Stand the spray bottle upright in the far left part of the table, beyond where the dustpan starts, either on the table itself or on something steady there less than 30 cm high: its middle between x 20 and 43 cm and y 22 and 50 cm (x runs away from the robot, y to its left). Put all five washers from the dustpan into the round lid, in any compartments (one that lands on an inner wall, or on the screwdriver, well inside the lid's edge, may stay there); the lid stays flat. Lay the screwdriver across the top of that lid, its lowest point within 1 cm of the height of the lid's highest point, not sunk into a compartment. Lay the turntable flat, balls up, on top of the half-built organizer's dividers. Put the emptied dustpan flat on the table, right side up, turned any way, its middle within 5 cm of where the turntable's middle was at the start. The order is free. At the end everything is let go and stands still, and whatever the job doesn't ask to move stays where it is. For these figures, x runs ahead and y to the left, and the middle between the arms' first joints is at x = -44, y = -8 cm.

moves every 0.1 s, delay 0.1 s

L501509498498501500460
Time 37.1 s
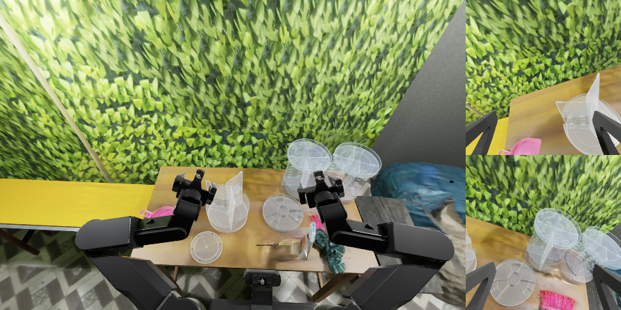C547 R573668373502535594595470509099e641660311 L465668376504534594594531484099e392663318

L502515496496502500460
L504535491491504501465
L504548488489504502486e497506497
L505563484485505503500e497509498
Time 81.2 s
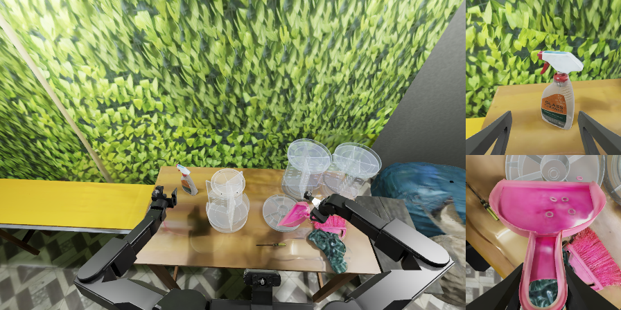C547 R591745378481597516567501575037e644673310 L415739414512518598599500487068e383698302

R494492509496500494490
R499498503497501496490
R501502502
R503504498
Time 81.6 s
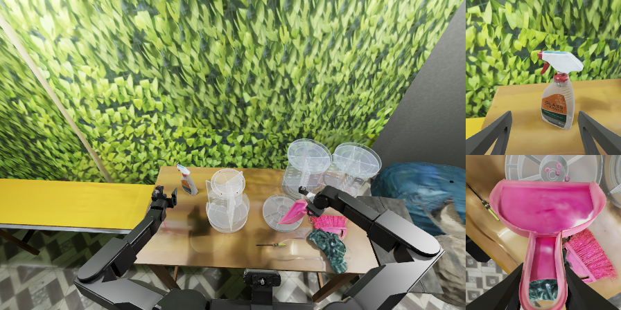C547 R588741381487598512566500575037e640671315 L415739414512518598599500487068e383698302

R503504498
R503504498
R503504498
R503504498
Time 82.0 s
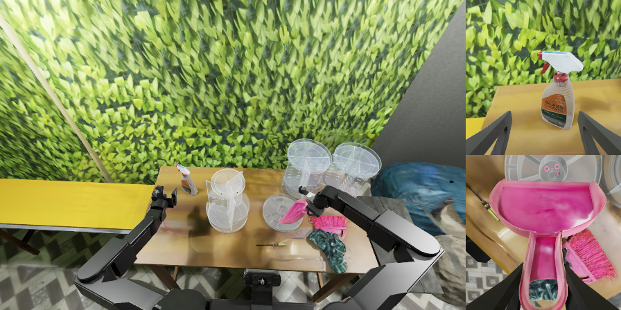C547 R588741381487598512567500575037e640671315 L415739414512518598599500487068e383698302

R502503498
R501502499
R501502499
R501502499
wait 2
R499502491501498502490
R498503482502497504490
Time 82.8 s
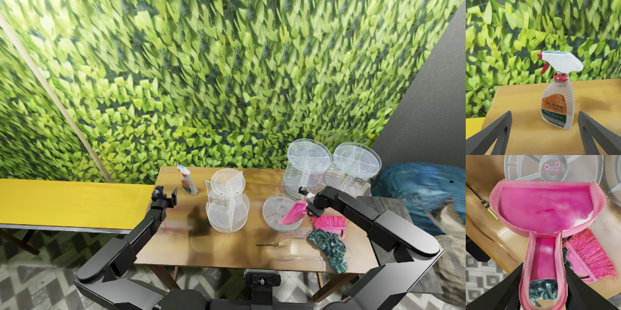C547 R588741381488599512567500574037e640671316 L415739414512518598599500487068e383698302

R497506461504493507490
R492510445506490511490
R489512430506488513490
R487511426507487514490
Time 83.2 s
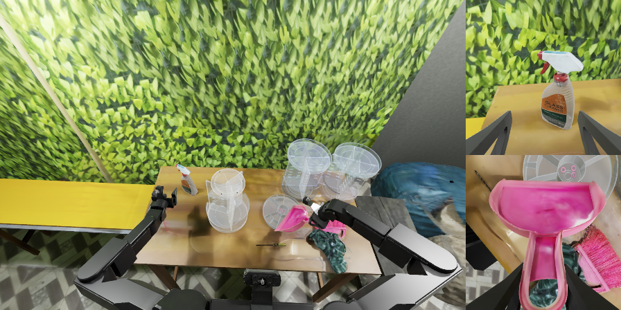C547 R588743370477595519562500578037e647673305 L415739414512518598599500487068e383698302

R479511426507487515490
R474512428506488515490
R458514436505488514490
R448517442504490513490
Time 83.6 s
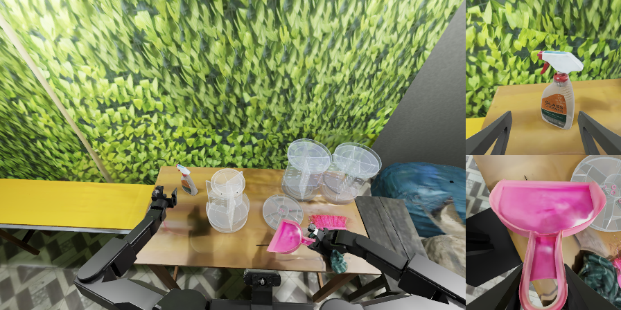C547 R581748346454585527550499587037e655675284 L415739414512518598599500487068e383698302

R432517454503491513490
R423516463501492512490
R417513473501491511490
R419512478500493510490
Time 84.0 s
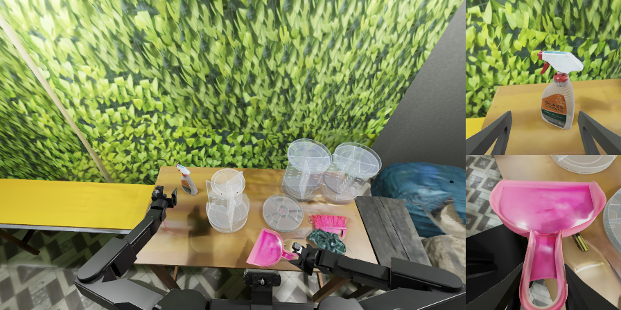C547 R556756333440573532545497589037e650687297 L415739414512518598599500487068e383698302

R421512483501494509490
R422513483501494509490
R423513485500495509490
R426516490501497508490
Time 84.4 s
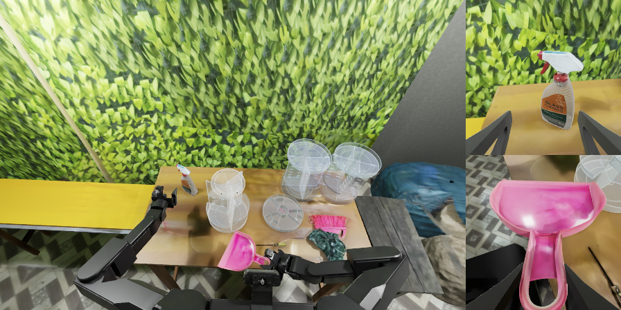C547 R525761330430564532540499592037e631708321 L415739414512518598599500487068e383698302

R429519497502498507490
R429520497501498507490
R436520507503498506490
R443520513503496506490
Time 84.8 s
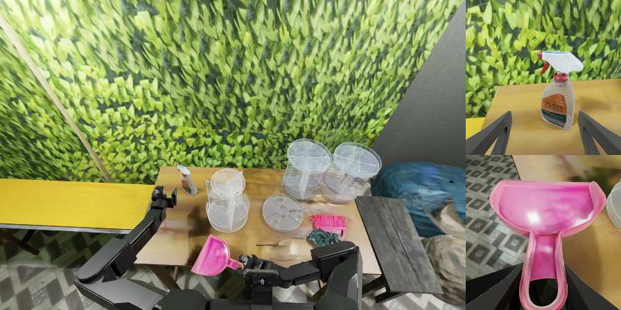C547 R496768328422556529536501593037e607726332 L415739414512518598599500487068e383698302

R470519529502495504490
R492519538501494502490
R511518554503495499490
R518516567503494498490
